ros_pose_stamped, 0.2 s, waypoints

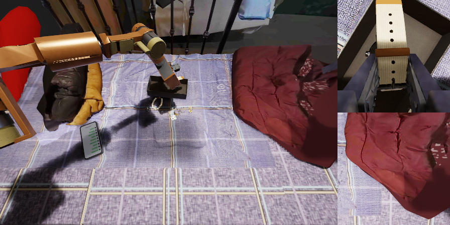R 428 -460 327, 28 0 -96, 2 -100 1, 84. L 580 -19 100, 21 -34 -92, -90 -43 -4, 15. Camera 170 2 586, 45 0 -89, 0 -100 0
right_pose: {position: {x: 0.4282, y: -0.4599, z: 0.3269}, orientation: {x: 0.990, y: 0.013, z: 0.140, w: 0.003}}
right_gripper: {position: 0.0838}
left_pose: {position: {x: 0.5801, y: -0.0194, z: 0.0998}, orientation: {x: 0.824, y: -0.527, z: 0.184, w: 0.091}}
left_gripper: {position: 0.0152}

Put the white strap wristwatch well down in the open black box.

right_pose: {position: {x: 0.4292, y: -0.4619, z: 0.3278}, orientation: {x: 0.990, y: 0.013, z: 0.140, w: 0.003}}
left_pose: {position: {x: 0.5819, y: -0.0152, z: 0.0780}, orientation: {x: 0.817, y: -0.539, z: 0.186, w: 0.090}}
left_gripper: {position: 0.0105}
